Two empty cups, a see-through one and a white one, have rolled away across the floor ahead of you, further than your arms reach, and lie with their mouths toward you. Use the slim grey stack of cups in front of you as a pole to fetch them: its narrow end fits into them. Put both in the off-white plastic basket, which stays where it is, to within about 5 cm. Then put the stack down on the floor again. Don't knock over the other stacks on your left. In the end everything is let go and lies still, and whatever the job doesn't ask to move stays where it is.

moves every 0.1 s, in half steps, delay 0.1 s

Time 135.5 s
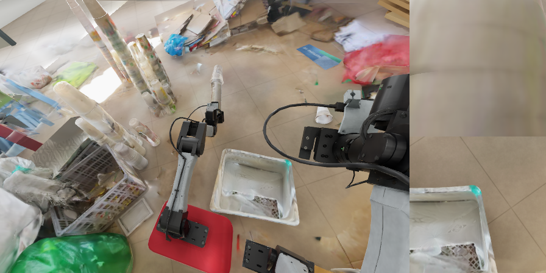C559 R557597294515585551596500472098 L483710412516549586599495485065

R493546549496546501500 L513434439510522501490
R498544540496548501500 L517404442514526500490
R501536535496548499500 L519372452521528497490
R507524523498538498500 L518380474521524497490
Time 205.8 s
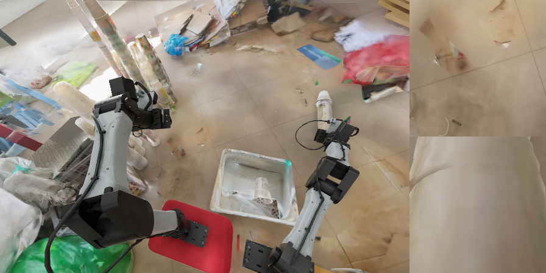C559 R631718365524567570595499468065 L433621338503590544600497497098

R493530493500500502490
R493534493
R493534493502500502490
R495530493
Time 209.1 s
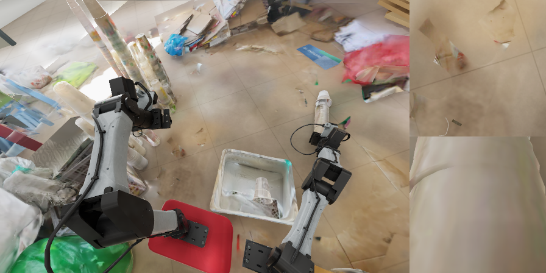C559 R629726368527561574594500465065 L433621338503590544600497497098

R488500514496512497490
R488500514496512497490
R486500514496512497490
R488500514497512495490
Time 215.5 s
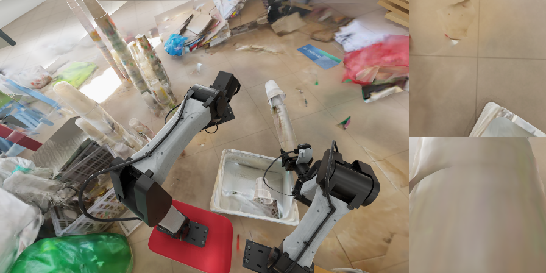C559 R565684331480524595598503520065 L488627339484588546594500533098

R436442454514466490490 L563490511514472502500
R423446444512464490490 L579492514514472502500
R438446456514468490490 L561496511512476502500
R436446456514466490490 L561496513514474502500
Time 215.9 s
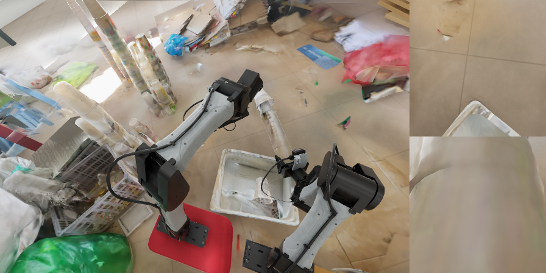C559 R557682323470526592595503530065 L500627340479586546591500542098

R430448451513466492490 L567492512514474502500
R423452444513464492490 L579496514516474502500
R432454453513466494490 L565500510514478502500
R437456458513468494490 L537498510512484500500
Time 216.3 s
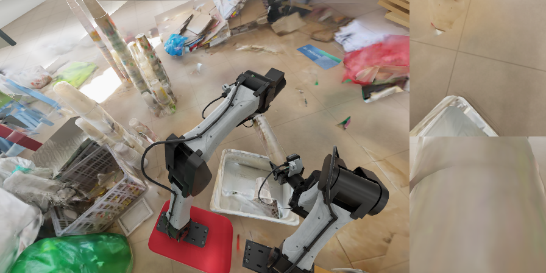C559 R549681316461527588592503540065 L511628340473585544586501551098

R441454463515470492490 L513492510512488500500
R445456463515470494490 L503490509510492501500
R448458468515472496490 L501494506508496503500
R452458471515474496490 L501498504506498503500
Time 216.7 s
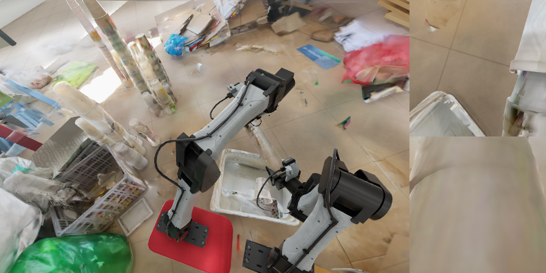C559 R544680312455528585589502546065 L513627341473585546584498555098

R455460475515476496490 L501500504505498505500
R457460475515476496490 L499500504503498505500
R459460476514478498490 L501500504
R459460476514478498490
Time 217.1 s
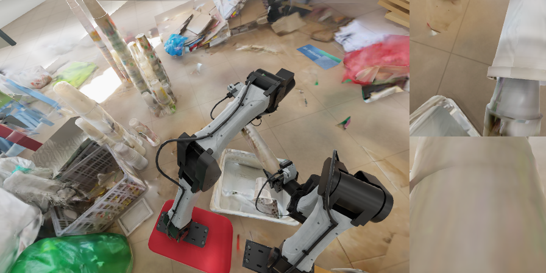C559 R541680310452528583587501550065 L513628342470583547583498556098

R457462475514478498490
R463462480514480498490
R466462483514482500490
R472462486514482500490
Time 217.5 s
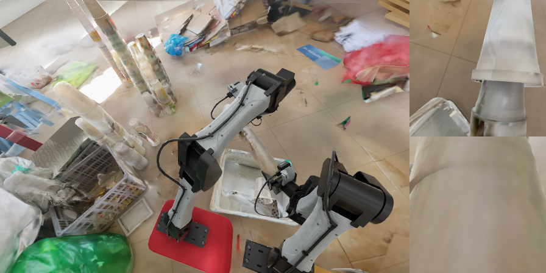C559 R540680308450529582586500552065 L513627342470583547583498556098

R472462486514484500490
R473462488514484500490
R473462488514484500490
R477468491512484500490
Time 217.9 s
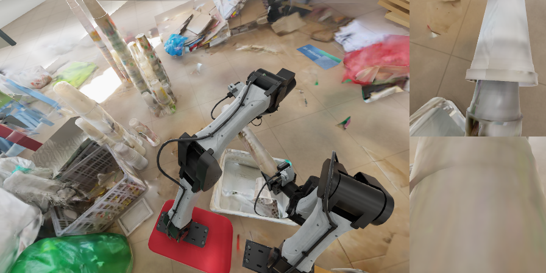C559 R538678308449527581584499553065 L513627342470583547583498556098

R481478491508488501490
R487490494504492503490
R493498495
hold
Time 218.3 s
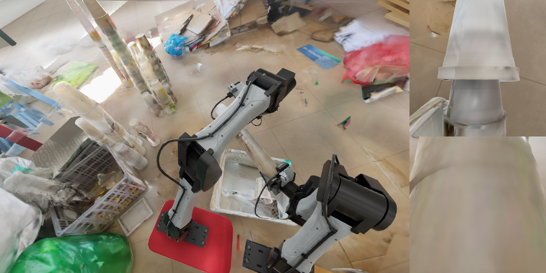C559 R536675307445524580582497558065 L513627342470583547583498556098

hold
hold
hold
hold
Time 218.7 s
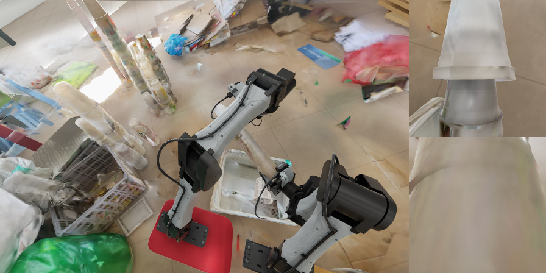C559 R536675307444524579581497558065 L513627342470583547583498556098

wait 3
L487518516493502495500
L475536535487504490500
L461554547477504489500
L442562550471504490500
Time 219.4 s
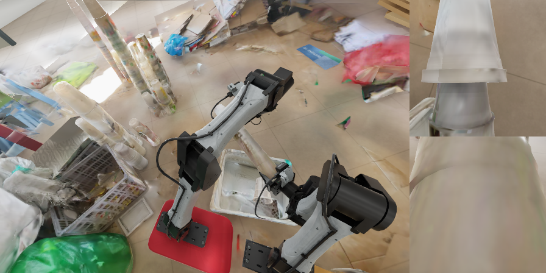C559 R536675307444524579581497558065 L513629345473585546583496555098

L448566551472506488500
L467562531473508490500
L472568524475510492500
L478566523479510491500
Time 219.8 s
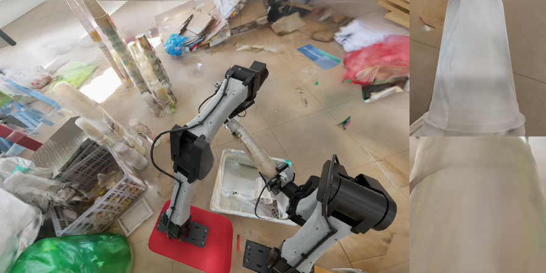C559 R536675307444524579581497558065 L505637354479591536583497555098

L474564524481508491500
L471560518481504495500
L478556511484504496500
L485548508490504497500
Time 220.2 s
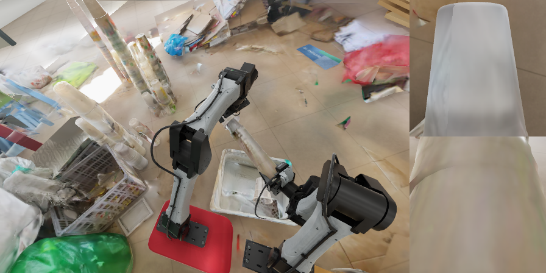C559 R536675307444524579581497558065 L502643358483593532584498553098

L487542504492502497500
L484536502492500499500
L483534504494500499500
L483536504494500499500
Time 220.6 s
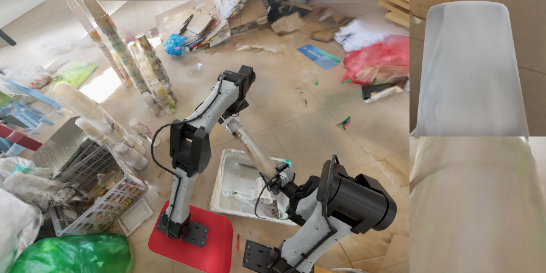C559 R536675307444524579581497558065 L502647359484594531585497552098

L481538503492500501500
L481536503492498499500
L482532501494498499500
L484526500494498499500
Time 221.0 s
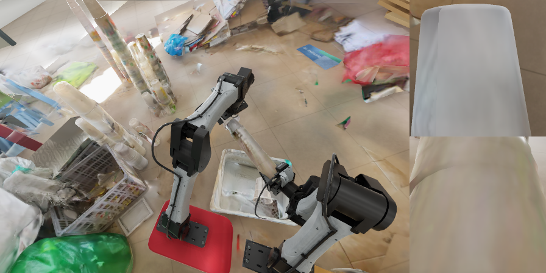C559 R536675307444524579581497558065 L501650360484594531585497552098

L484520498494500499500
L486516498
L486516498494498499495
L486516498494498499495
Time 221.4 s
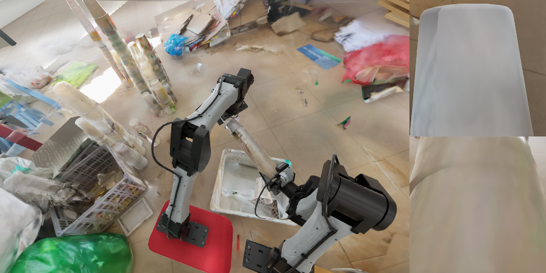C559 R536675307444524579581497558065 L501650360484594530585498552096

L488512498496498499493
L492510499496500499493
L498506500498500500493
L502500500500500498493
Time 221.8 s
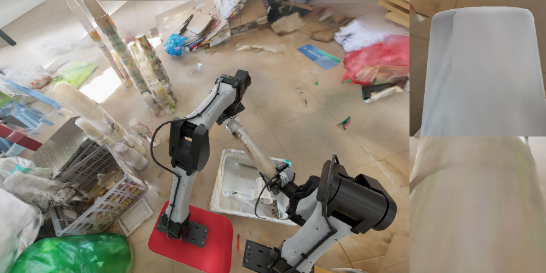C559 R536675307444524579581497558065 L499652360484595528585499553086

L502500500500500500493
L500500500500500500493
L500500500500500500493
L500500500500500500493
